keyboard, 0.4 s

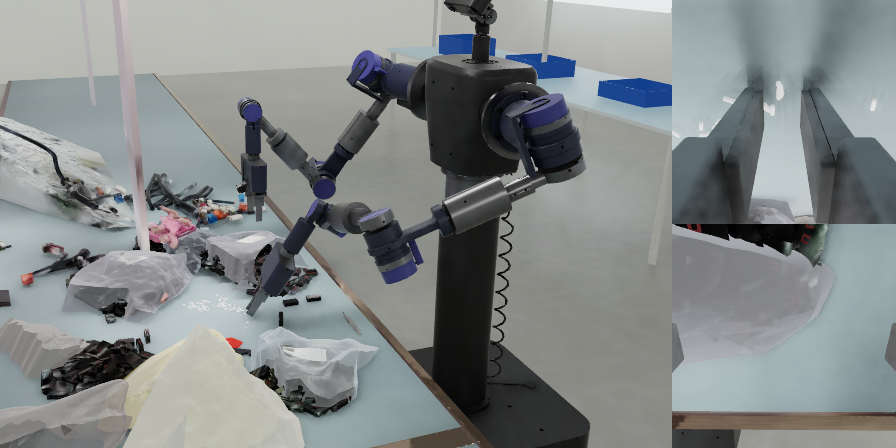R -249 760 2189, -1 100 -1, -35 0 94, 90. L -215 865 1741, -54 84 -7, 13 0 -99, 16. Camera 883, 0 34 94, 100 0 0

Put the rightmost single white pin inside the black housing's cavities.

L> a2 f1 x2
